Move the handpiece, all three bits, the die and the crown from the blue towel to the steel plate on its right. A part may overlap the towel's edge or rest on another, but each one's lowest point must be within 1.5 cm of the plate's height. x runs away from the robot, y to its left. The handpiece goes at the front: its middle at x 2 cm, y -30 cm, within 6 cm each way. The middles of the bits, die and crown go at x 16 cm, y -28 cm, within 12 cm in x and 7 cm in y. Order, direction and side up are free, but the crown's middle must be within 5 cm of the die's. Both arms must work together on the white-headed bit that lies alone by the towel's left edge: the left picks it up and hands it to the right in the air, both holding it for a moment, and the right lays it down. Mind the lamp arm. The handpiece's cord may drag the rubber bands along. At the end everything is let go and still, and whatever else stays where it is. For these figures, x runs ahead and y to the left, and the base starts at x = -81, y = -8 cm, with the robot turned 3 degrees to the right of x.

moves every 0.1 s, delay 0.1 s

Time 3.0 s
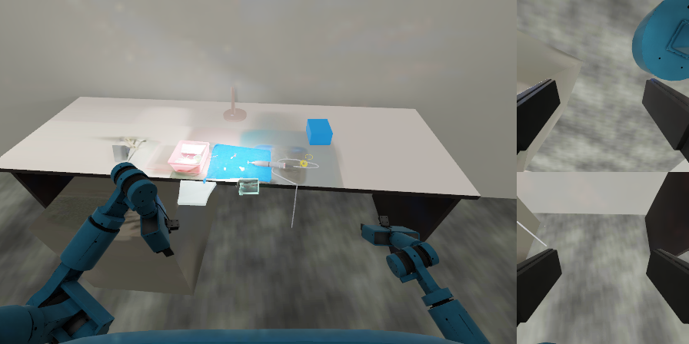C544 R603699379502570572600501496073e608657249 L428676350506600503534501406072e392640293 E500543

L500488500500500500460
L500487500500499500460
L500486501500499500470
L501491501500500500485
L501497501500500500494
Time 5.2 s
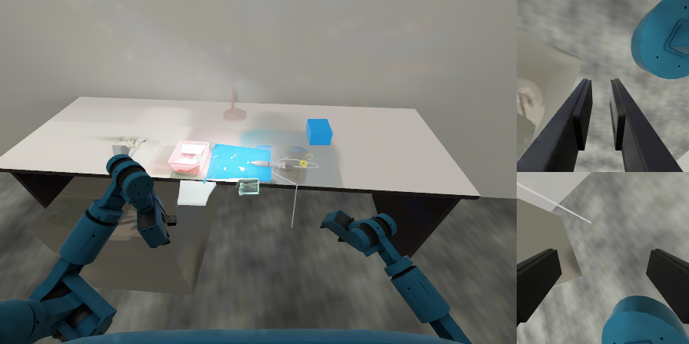C544 R561698373483587546578540453073e596652268 L427670349505600502535500406015e393638295 E500543

R457487482486512508500e484489521
R460486481487512506500e484489521
R463484480487512504500e484488520
R467484478487512503500e484487520
R471483478488512501500e485487519
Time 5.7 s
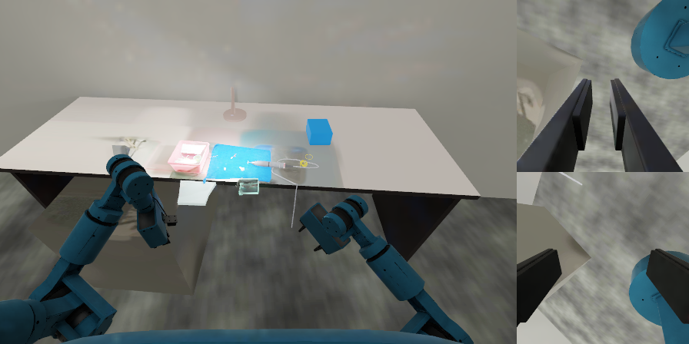C544 R539691362480594526557533425073e587646279 L427670349505600502535500406015e393638295 E500543

R476483477488511499500e484486518
R479482478489511497500e485486517
R483483480491511496500e486486515
R488484482493510496500e488488513
R490485483494509495500e489488511
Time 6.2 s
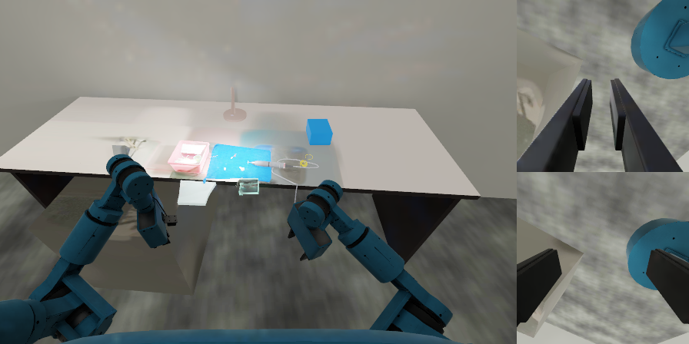C544 R527683349487599509538513408073e579639288 L427670349505600502535500406015e393638295 E500543

R493485485495508495500e489489511
R495487487496507495500e490490509
R497489489497506495500e492491507
R498491492498505496500e494493506
R499494494498504497500e496495504
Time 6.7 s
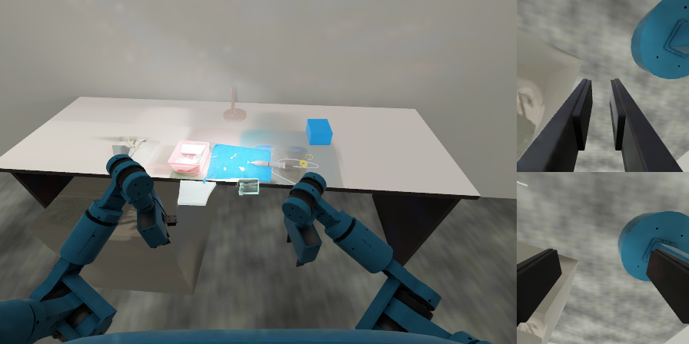C544 R524676342497600501525502403073e574634293 L427670349505600502535500406015e393638295 E500543

R499496497e497497502
R499498500e499499500
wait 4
B505499500
B510498500
B515497500
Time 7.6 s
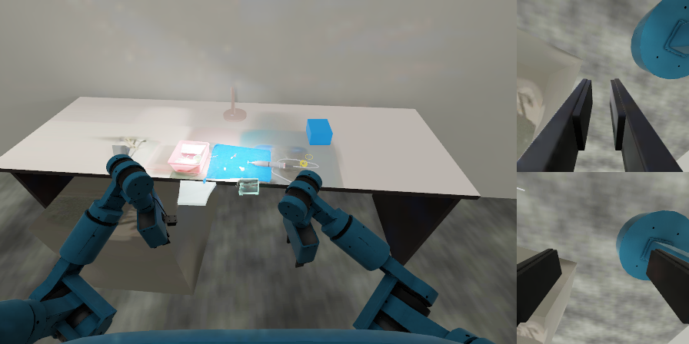C544 R524675341499600500522500403073e573633294 L427670349505600502535500406015e393638296 E500543

B518497500
B518496500
B518496500
B518496500
B518496500
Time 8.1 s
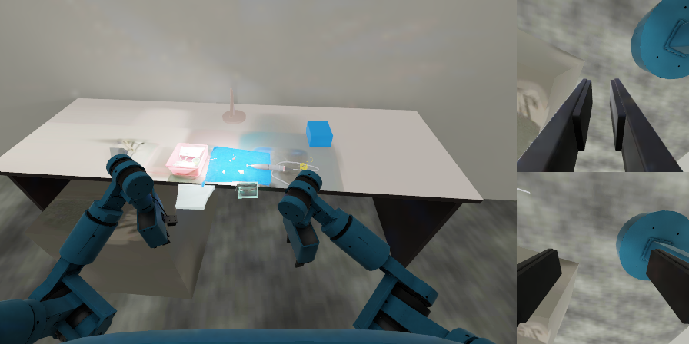C542 R529673345499600500521500402073e578630298 L432668355505600502534500406015e398636302 E500543

B518497500
B518497500
B518497500
B519496500
B519496500
